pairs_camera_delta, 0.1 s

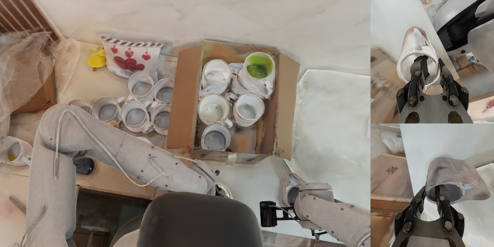R 333 247 1117, 12 24 96, -3 -97 24, 20. L 76 238 1120, 24 39 89, -64 75 -16, 20. Camera 1228, 0 -20 -98

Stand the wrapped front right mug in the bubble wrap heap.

R: position x=-1 y=+0 z=+0 rotation rx=+0.0 ry=+0.0 rz=+0.1 grip=+21 | L: rotation rx=+0.0 ry=+0.4 rz=+0.0 grip=+22
